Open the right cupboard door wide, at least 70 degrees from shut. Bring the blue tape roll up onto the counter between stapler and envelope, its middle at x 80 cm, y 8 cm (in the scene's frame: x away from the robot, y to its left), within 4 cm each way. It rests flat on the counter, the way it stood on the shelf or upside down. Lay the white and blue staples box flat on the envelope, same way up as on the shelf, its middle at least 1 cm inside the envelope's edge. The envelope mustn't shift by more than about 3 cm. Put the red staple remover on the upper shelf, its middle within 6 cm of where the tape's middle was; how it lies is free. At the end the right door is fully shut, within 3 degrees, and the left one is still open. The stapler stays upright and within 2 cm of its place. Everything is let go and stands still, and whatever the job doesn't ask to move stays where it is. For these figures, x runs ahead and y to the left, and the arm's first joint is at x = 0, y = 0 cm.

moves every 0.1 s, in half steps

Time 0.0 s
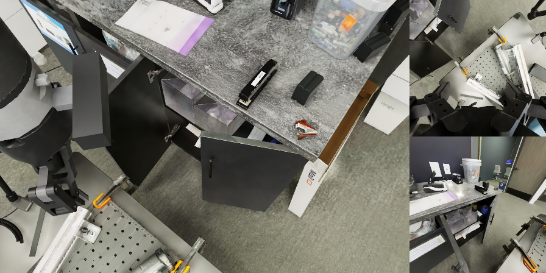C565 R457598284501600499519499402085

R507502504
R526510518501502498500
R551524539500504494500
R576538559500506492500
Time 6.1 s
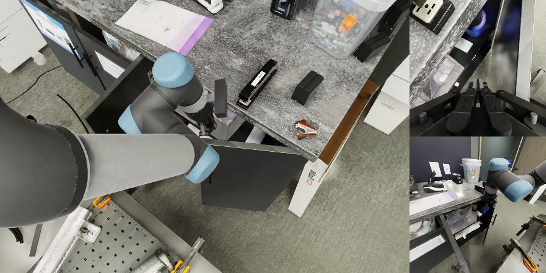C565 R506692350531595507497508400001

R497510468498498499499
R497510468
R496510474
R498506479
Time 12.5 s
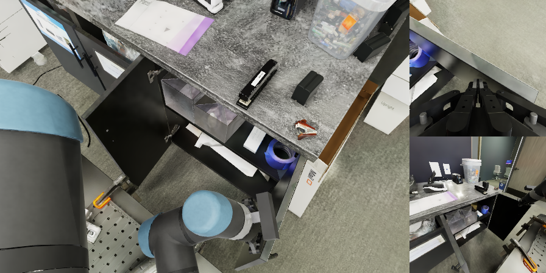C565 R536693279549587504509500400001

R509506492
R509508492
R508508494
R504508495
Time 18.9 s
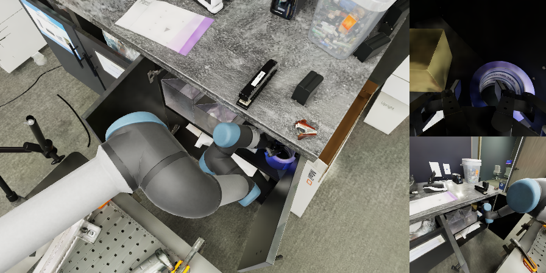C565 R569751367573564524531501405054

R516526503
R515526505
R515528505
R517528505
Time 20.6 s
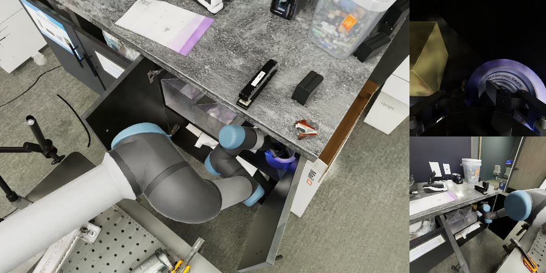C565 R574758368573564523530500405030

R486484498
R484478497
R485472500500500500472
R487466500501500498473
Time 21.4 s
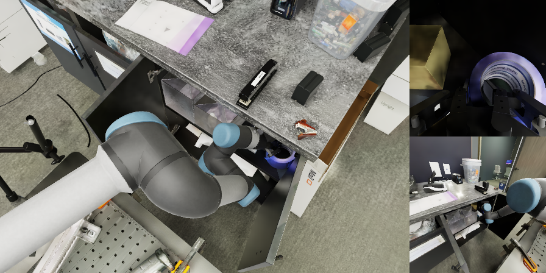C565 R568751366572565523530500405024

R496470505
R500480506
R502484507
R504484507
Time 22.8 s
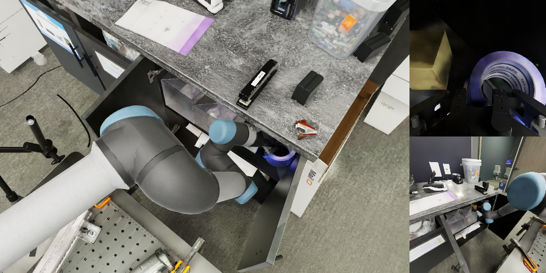C565 R564747366573565520527500404023

R394470476494528505490
R367456462495534503490
R349442448492538498490
R340428435494540494490
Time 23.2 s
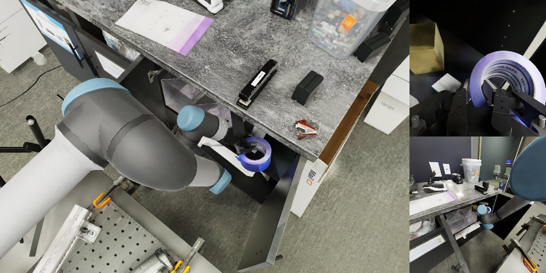C565 R539739358575566501505496400023

R343416425493536489490
R354412422493532483490
R377416425493526481490
R404432437495518484490
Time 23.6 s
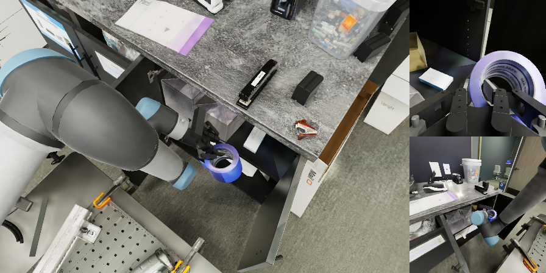C565 R514723345580558483485492401023

R439454459499510491490
R474480482
R495496496
hold
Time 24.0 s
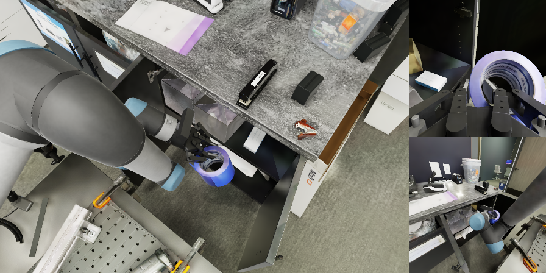C565 R508719341581556481482493402023

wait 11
R498490508
R496452532501496504490
R490396562503490509490
R478342585509484513490
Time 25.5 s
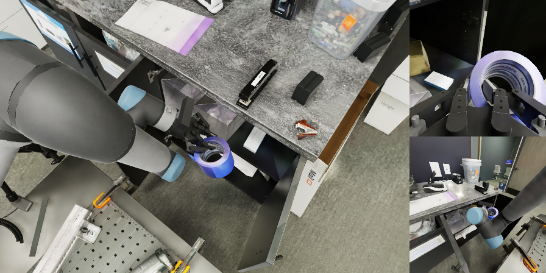C565 R507708348579559484485493401023

R462308589510482516490
R447292578511480518490
R434294559509480519490
R428314537507482517490
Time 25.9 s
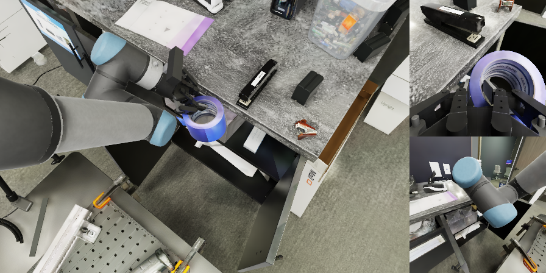C565 R498672361573569497498497400023

R435350520507486512490
R454402507506492508490
R476454503503496503490
R491488501
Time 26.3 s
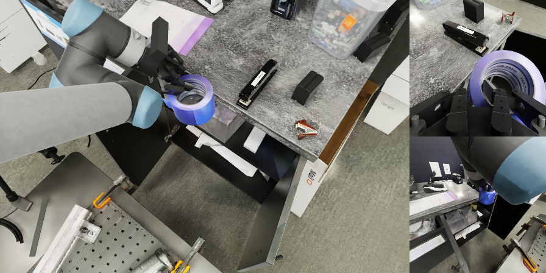C565 R491656363569572502503500400023

R496498501
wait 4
R507496517499496502490
R531496564499488504490
R558496620498478508490
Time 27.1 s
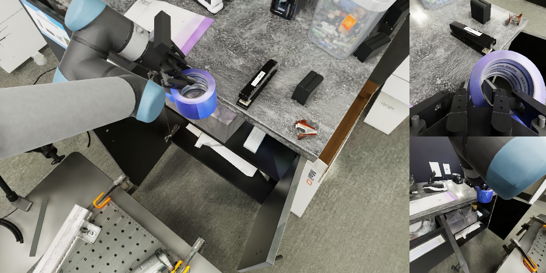C565 R494655370568573505508500400023

R580496656500470508490
R585496660500468508490
R576496636498470506490
R552500591499480504490
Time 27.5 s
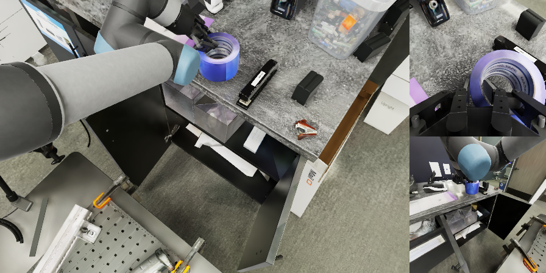C565 R507654397563576518527500404023

R526504539499490502490
R510506507
R505506497
R507504498
R504504499
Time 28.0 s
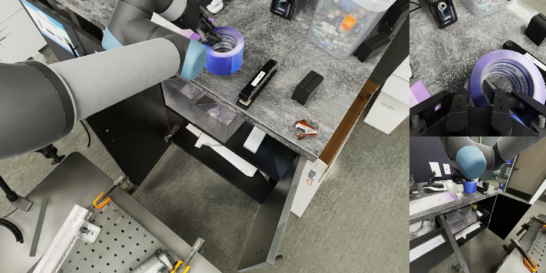C565 R509654400562576519530500404023

R504504499
R504504499
hold
hold
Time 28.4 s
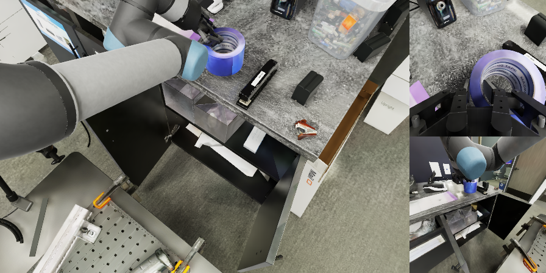C565 R509654400562576519529500404023

hold
hold
R501512502
R501524502
R503530503
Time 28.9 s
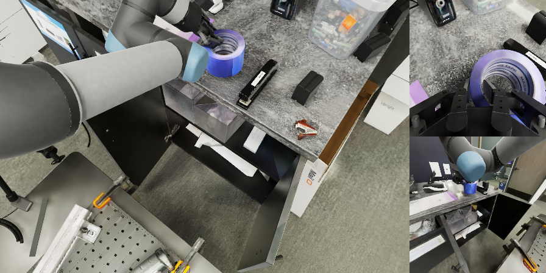C565 R509657400562576519529500404023

R501530502
R501532502
R501522502
R500514500
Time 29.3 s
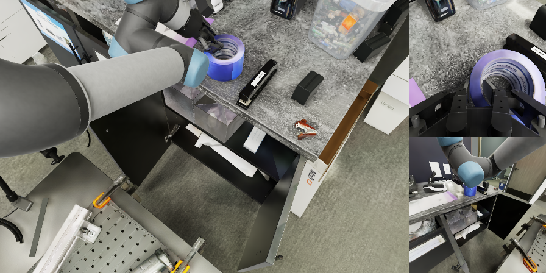C565 R510662401562576519529500404023

R500506500
R500506500500500500531
R500504500500500500531
R500502500500500500531
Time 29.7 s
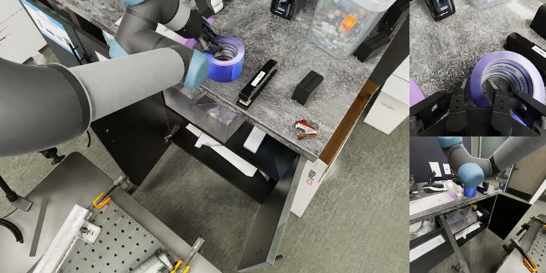C565 R510662401562576519529500404036

R500500500500500500524
R498500499500500500511
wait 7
R494488498
R490478497
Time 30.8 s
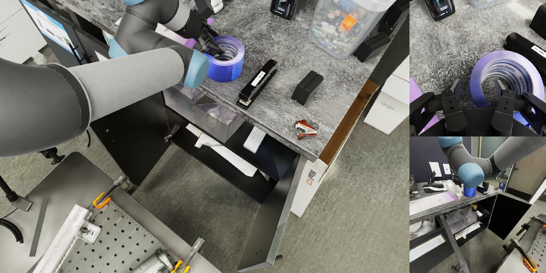C565 R509662400562576519529500404054

R489472497
R488470498
R486466498
R486464498
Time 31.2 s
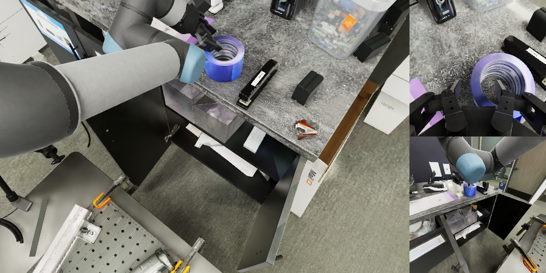C565 R507657400562576519529500404054

R490464497500500500507
R494464498500500500507
R497464497500500500507
R499460498501500498512
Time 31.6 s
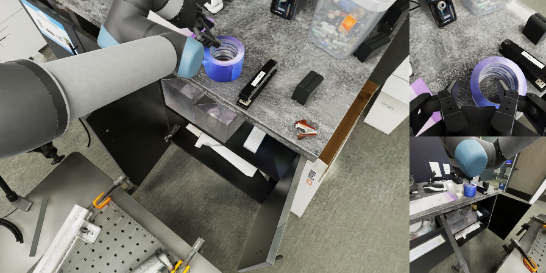C565 R507652399562577518529500404061

R501460498501500498512
R502458499502500501512
R504464501
R504474501
